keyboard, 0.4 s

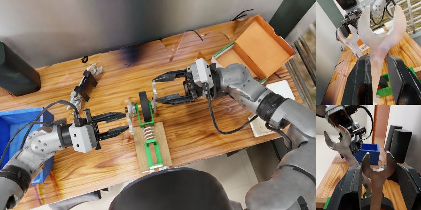R 2 525 208, -98 -4 -18, -17 -7 98, 39. L -70 542 142, 96 7 28, 22 43 -87, 19. Camera 698, 0 95 31, 100 0 0

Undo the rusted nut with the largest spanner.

R> d2 r1 s7 x39 L> d2 s8 q1 x19
